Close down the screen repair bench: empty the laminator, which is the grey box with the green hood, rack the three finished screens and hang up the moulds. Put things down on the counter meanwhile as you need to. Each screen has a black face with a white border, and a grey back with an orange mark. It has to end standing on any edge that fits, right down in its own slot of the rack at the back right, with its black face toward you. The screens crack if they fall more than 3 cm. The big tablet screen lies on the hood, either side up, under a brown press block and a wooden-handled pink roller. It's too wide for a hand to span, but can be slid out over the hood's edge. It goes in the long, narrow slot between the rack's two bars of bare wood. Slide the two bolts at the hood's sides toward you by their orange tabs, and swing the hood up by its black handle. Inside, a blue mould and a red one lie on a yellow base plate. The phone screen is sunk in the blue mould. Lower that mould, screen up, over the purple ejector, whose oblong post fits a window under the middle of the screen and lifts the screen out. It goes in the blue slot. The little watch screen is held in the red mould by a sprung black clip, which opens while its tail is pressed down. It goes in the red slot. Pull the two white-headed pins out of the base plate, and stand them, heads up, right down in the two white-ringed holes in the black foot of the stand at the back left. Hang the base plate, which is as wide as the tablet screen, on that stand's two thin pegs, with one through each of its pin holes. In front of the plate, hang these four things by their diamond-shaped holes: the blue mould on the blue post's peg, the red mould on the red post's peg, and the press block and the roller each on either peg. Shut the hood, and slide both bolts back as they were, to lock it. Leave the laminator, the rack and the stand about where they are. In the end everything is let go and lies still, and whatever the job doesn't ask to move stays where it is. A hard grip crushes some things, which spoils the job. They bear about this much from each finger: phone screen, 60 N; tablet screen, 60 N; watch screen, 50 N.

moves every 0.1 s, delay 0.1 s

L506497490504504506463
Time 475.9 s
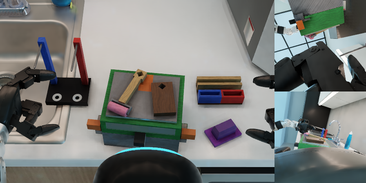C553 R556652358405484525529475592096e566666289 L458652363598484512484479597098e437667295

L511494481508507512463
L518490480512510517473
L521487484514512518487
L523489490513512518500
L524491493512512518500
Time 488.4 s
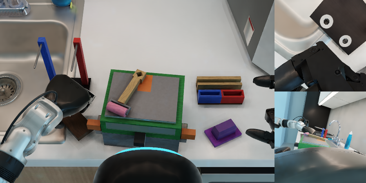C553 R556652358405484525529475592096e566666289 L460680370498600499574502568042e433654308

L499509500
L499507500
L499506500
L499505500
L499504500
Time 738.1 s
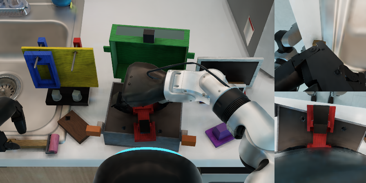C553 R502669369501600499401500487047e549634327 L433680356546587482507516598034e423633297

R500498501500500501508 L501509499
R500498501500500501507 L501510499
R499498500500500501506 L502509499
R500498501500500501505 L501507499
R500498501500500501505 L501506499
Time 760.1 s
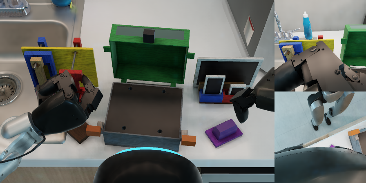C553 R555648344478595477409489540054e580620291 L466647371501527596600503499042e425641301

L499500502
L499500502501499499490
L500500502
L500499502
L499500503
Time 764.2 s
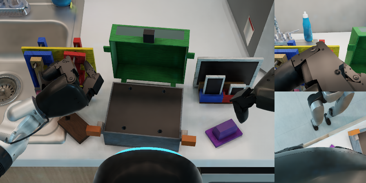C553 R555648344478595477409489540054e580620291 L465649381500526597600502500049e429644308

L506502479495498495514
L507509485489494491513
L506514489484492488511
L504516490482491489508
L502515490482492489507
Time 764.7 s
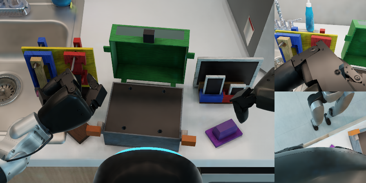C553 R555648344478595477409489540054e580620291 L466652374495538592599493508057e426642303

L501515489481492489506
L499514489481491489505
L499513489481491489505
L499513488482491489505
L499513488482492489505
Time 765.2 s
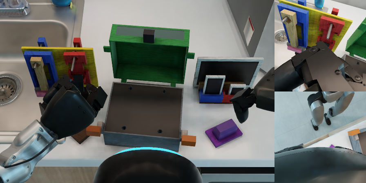C553 R555648344478595477409489540054e580620291 L466658370491564576595483525058e424641300

L499512488481492489505
L499511489481491489505
L500512488481491490505
L499512487481491490500
L498511487481491490500
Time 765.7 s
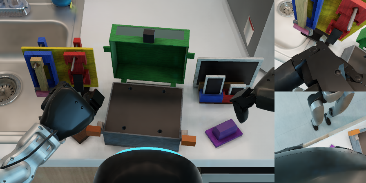C553 R555648344478595477409489540054e580620291 L465663365493584554588480544059e424639299

L497510487482491489500
L498511488482491489500
L497511488482491489500
L497512489481492489500
L497513490481492489500
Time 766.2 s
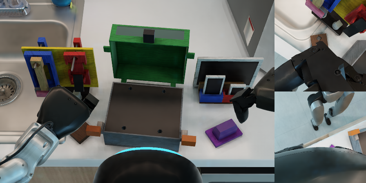C553 R555648344478595477409489540054e580620291 L463668360501596527577482561059e423638298

L497515494481493490500
L497516497481493490500
L500516504481494490500
L502514509482495490500
L502510509487496493500
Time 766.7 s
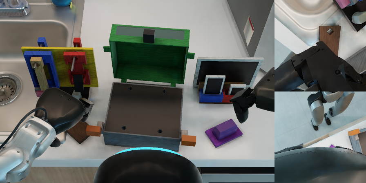C553 R555648344478595477409489540054e580620291 L463674359514599499568491573059e424639300

L500508507490497496500
L501505508492498497500
L503504509493499497500
L502504508494499498500
L501503507495499498500
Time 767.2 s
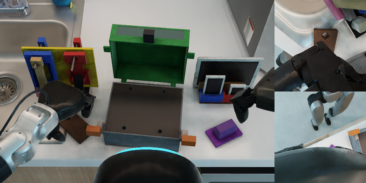C553 R555648344478595477409489540054e580620291 L464676362521597485565497576059e427642306

L502503507495499498500
L502503507495499498500
L501502505497500499500
L500501502
hold
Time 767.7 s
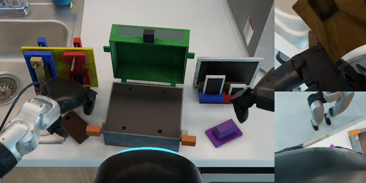C553 R555648344478595477409489540054e580620291 L465677365524595479563501577059e429643309

hold
hold
L502505500
L502509500
L501510500
L500510499
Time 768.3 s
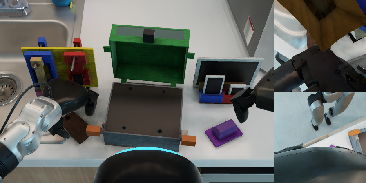C553 R555648344478595477409489540054e580620291 L466679365525594478564501577059e429644309

L500509499
L501510499
L501510499
L500508499
L499506500
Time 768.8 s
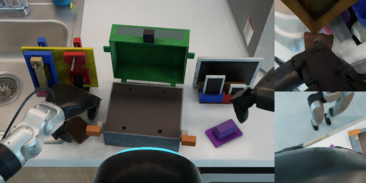C553 R555648344478595477409489540054e580620291 L466682364524594478565501576059e430645309

L499505500
L499504500
L499503500
L499502500
L499502500500499500468
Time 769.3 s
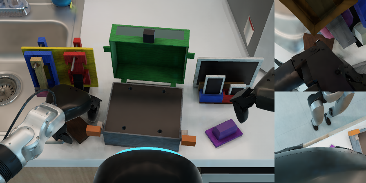C553 R555648344478595477409489540054e580620291 L466683364524595478564501577059e430646309

L499502500500499500468
L499501500500500500478
L499500500500500500490
L499500500500500500490
L499500500500500500490
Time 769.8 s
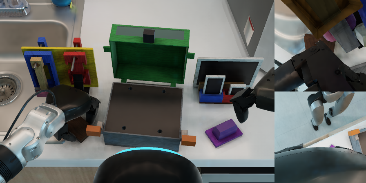C553 R555648344478595477409489540054e580620291 L466683364525595479564501577043e430646309

hold
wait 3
L500490500
L500480499
L497480491507503503490
L493484484515506505490
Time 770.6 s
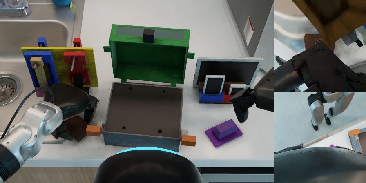C553 R555648344478595477409489540054e580620291 L465681364523595479564502577043e429644308

L492486482520508507490
L494481486522509507490
L497477493523510508490
L498477496522510508490
L501479498522510509490
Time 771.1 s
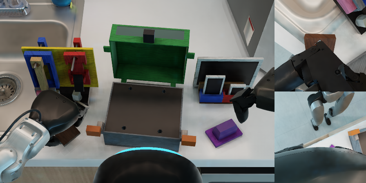C553 R555648344478595477409489540054e580620291 L460674358512599504572489568043e423638298

L501480498521510509490
L503482499521510509490
L502483499521510509490
L503485499521510509490
L502486499520510510490
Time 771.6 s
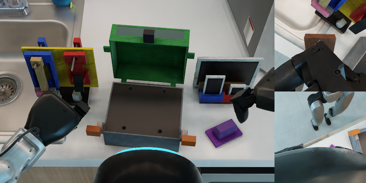C553 R555648344478595477409489540054e580620291 L460666357503594534583479552043e422633293

L503488500520510509490
L503491500520510509490
L504492501520509509490
L503492503520509510490
L503493505520509509490
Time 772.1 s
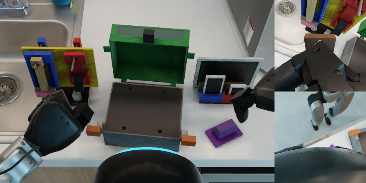C553 R555648344478595477409489540054e580620291 L461661358499579561592477531043e421633292

L503494507519509509490
L503495508519508509490
L504495509520508510490
L505495511520508510490
L505495512520508510490
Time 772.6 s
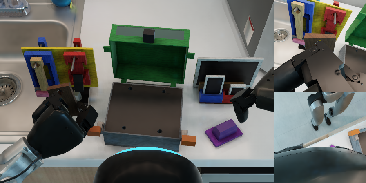C553 R555648344478595477409489540054e580620291 L463657362500557582598482512042e422638293

L505497514519507509490
L505498513516506508490
L504498512513505507490
L502499506508503505490
L501500506503502502490
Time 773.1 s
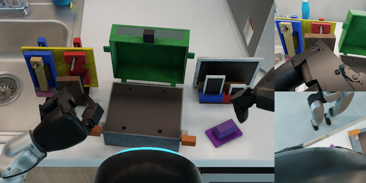C553 R555648344478595477409489540054e580620291 L466656367504535594600492499042e424645298

L501500506
L501500508
L500501508
L500501509
L501501506
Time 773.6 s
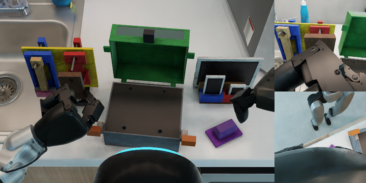C553 R555648344478595477409489540054e580620291 L466656370504532594600494497042e425646300

L501501503
hold
hold
hold
hold
hold
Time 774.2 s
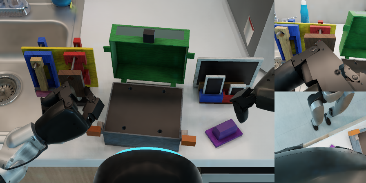C553 R555648344478595477409489540054e580620291 L466656371504533594600494498042e426646301

hold
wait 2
L500500501500500501490
L500500502
L499501502500500502490
L499501502
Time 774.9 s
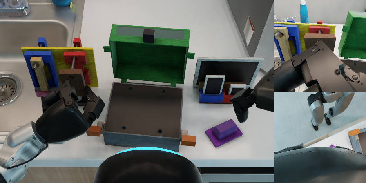C553 R555648344478595477409489540054e580620291 L466656371505533594600494497042e426646301

L499501502500500503490
L499501502
L499501503
L499501503
L499501503
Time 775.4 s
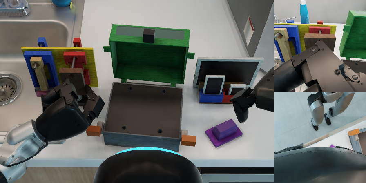C553 R555648344478595477409489540054e580620291 L466656372504534594600495497042e426646302

L499501503
L500500503
L500500503
L499501504
L499501503
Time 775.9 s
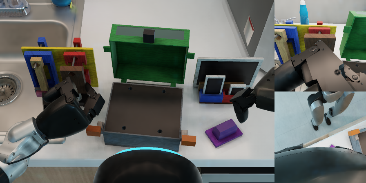C553 R555648344478595477409489540054e580620291 L466656374504533594600496497042e427647303

hold
hold
hold
L500500504
L500500507
L499500507
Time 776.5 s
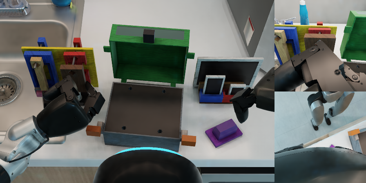C553 R555648344478595477409489540054e580620291 L466656375504533594600496497042e427647304

L498501506
L499501507
L499500507
L499502505
L499503503
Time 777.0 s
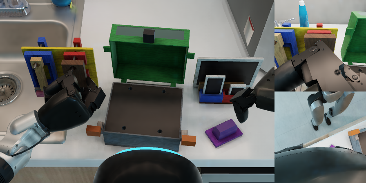C553 R555648344478595477409489540054e580620291 L466657378504533594600496497042e429648306

L499503502
hold
hold
hold
hold
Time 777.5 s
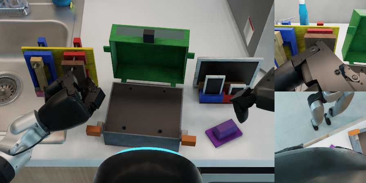C553 R555648344478595477409489540054e580620291 L466658378504534594600496497042e429648306

L500499500500500500519
L500499500500500500519
L500499494500500500511
L500499488500500500509
L500498484500500500507
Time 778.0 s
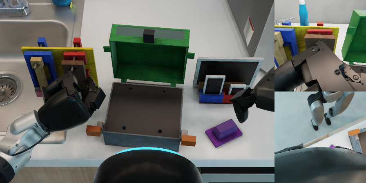C553 R555648344478595477409489540054e580620291 L466657378504534594600496497049e429647306

L501498483500500500506
L509487474493501500492
L517476464486502500491
L528463472481504500495
L535458484480505500500
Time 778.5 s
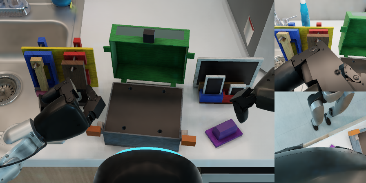C553 R555648344478595477409489540054e580620291 L468651368503541591600498498048e424640301

L536458501479504501500
L534464510478503502500
L530479519479502502500
L523491526481500502500
L518498527484499502500
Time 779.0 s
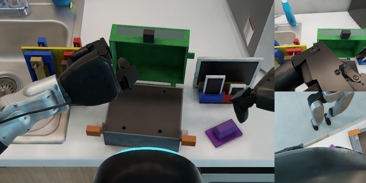C553 R555648344478595477409489540054e580620291 L486631370509562578599499490047e429629311

L518498529485499502500
L518498528485499501500
L517499526486498501500
L509501519489498500500
L507502515491498501500
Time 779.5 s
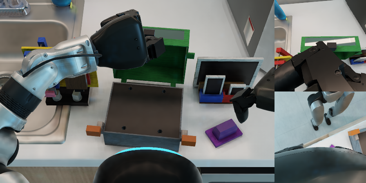C553 R555648344478595477409489540054e580620291 L497629380508576565599500488047e443625324

L508502513492499500500
L510501511493499500500
L507502510493499500500
L506501507495499500500
L505500506495499500500
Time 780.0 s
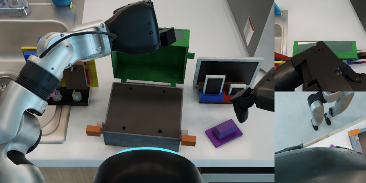C553 R555648344478595477409489540054e580620291 L502630385506582557599500489046e452621328

L505500505496500500500
L506500505496500500500
L505501505496500500500
L502500504
L499500503
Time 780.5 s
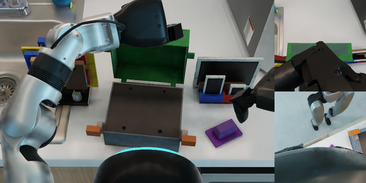C553 R555648344478595477409489540054e580620291 L505630387507585552599499489046e458619330

hold
hold
hold
hold
hold
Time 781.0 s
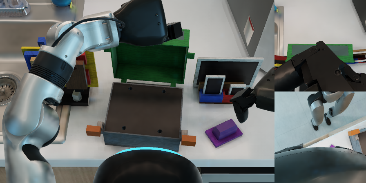C553 R555648344478595477409489540054e580620291 L504630388506585552599499490046e459619330

hold
hold
L500504502
L501507504
L500509506
L498509506
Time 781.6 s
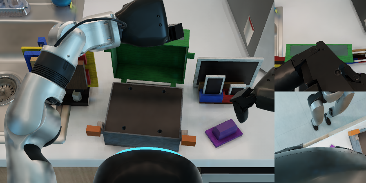C553 R555648344478595477409489540054e580620291 L505631388507585552599499488046e460619330

L497509506
L498510506
L499509505
L498507504
L498506503
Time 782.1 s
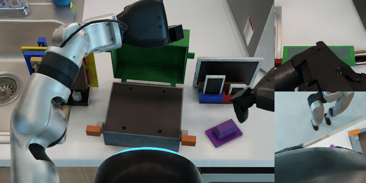C553 R555648344478595477409489540054e580620291 L505633390507585552599499489046e462620330

L498505503
L498504502
L498504502499499501467
L499503501499499501467
L497502501500499501477
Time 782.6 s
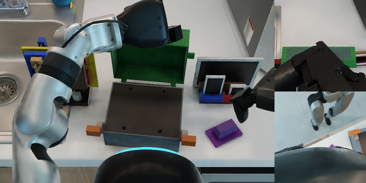C553 R555648344478595477409489540054e580620291 L505635391506586551599499489031e462620331

L499500499500500500489
L501500499500500500494
L501500500500500500494
L500500500500500499494
L500500500500500500504
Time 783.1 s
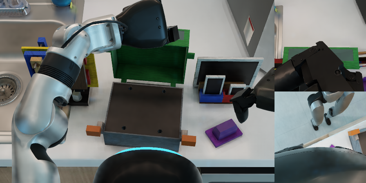C553 R555648344478595477409489540054e580620291 L505635391505586552600500490022e461621330

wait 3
L499501485501500499500
L498502470502500499500
L500498470503501500500
L501505467502501502500
L500507464503501501500
L501507468
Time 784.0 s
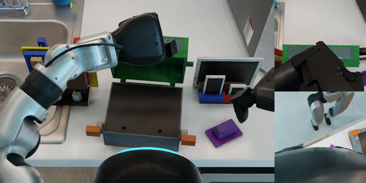C553 R555648344478595477409489540054e580620291 L503636381506584554600499491021e449626328

L501511469502502501500
L500514467502501500500
L501513471
L501517471503501501500
L500520470504502500500
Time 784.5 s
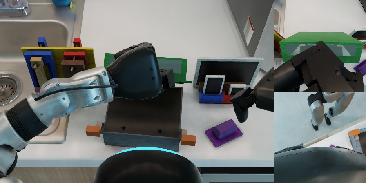C553 R555648344478595477409489540054e580620291 L501641368505582557600500492021e440632322

L500518474503502500500
L500521477503501501500
L500525477504501501500
L500523480504501501500
L500527481504501501500
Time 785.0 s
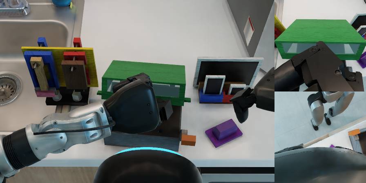C553 R555648344478595477409489540054e580620291 L500650358506580560600499491022e435639317

L499530482504501501490
L500528484503501501490
L500524489503501501490
L499523492
L499523493502501501490
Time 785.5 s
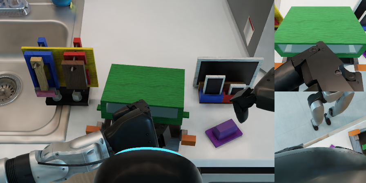C553 R555648344478595477409489540054e580620291 L500660352507577563600499490022e433646313

L500519494
L500517495
L499513496
L499511497
L500511497501500500490e501511493
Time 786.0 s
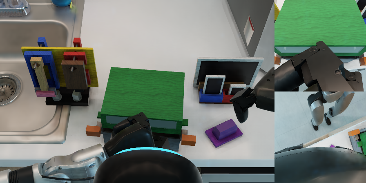C553 R555648344478595477409489540054e580620291 L500666350507576565599500490023e433650310

L499510498e501510494
L499509498
L500509498
L499509498
L499507498
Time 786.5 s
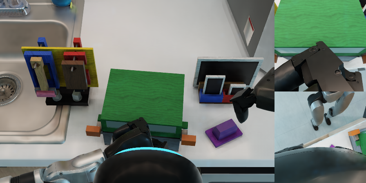C553 R555648344478595477409489540054e580620291 L500670349507576565599499489023e433652308

L499504499
L499503499500499501523
L499503499500499501523
L499503499500499501515
L501500498501501500512
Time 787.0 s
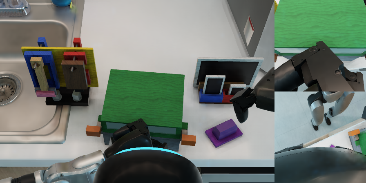C553 R555648344478595477409489540054e580620291 L499671350506576565600500491030e433653308

L501500498501501500509
L502499498500501500507
L501499498500501500505
L501500499500500500505
L501499500500500499505
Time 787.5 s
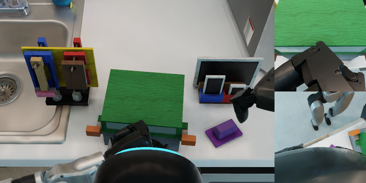C553 R555648344478595477409489540054e580620291 L499671349506575566599501490035e433653308

hold
hold
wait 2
R495503501497505504480 L499491492
R490507501494511508480 L498482484
R486509501491516511486 L497482483495496496496
